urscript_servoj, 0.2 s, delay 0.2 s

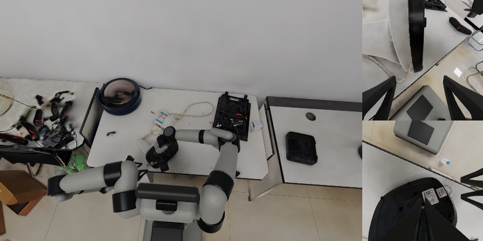R joints -71 15 -86 -98 -30 -34 -68, 274 87 192, -9 -2 -100, -40 92 2, 5. L joints -13 87 -75 -110 54 -35 -22, 249 193 104, 52 -75 -41, -66 -66 37, 67. Camera -121 -34 1284, 52 2 -85, 7 -100 2
servoj([-1.2339, 0.2619, -1.5065, -1.7178, -0.5229, -0.5984, -1.1935]) # right
rq_move(242) # right
servoj([-0.2208, 1.5232, -1.3053, -1.9193, 0.9381, -0.6193, -0.3755]) # left
rq_move(65) # left

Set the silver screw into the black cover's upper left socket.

servoj([-1.1798, 0.1102, -1.4631, -1.5453, -0.6350, -0.8295, -1.1416]) # right
rq_move(255) # right
rq_move(63) # left
